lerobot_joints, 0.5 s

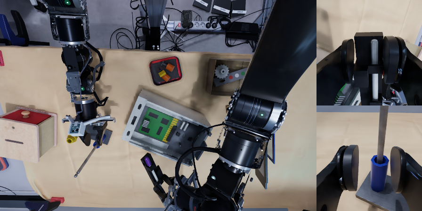R joints 5 11 0 75 12 3 9, 431 -217 107, 100 2 -1, 2 -100 0, 33. L joints -64 -4 30 38 -74 32 57, 531 5 174, 45 -56 -70, 29 -65 70, 29. Camera 148 1 553, 32 -1 -95, -1 100 -2
{"right_j1.pos": 4.9, "right_j2.pos": 10.7, "right_j3.pos": 0.2, "right_j4.pos": 75.1, "right_j5.pos": 11.5, "right_j6.pos": 3.4, "right_j7.pos": 9.1, "right_grip.pos": 37, "left_j1.pos": -64.1, "left_j2.pos": -3.6, "left_j3.pos": 30.2, "left_j4.pos": 38.4, "left_j5.pos": -74.2, "left_j6.pos": 32.3, "left_j7.pos": 56.8, "left_grip.pos": 33}

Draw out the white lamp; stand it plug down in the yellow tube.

{"right_j1.pos": 0.4, "right_j2.pos": 7.4, "right_j3.pos": -14.1, "right_j4.pos": 105.8, "right_j5.pos": -5.4, "right_j6.pos": -8.6, "right_j7.pos": -26.7, "right_grip.pos": 31, "left_j1.pos": -64.1, "left_j2.pos": -3.6, "left_j3.pos": 30.2, "left_j4.pos": 38.4, "left_j5.pos": -74.2, "left_j6.pos": 32.3, "left_j7.pos": 56.8, "left_grip.pos": 0}
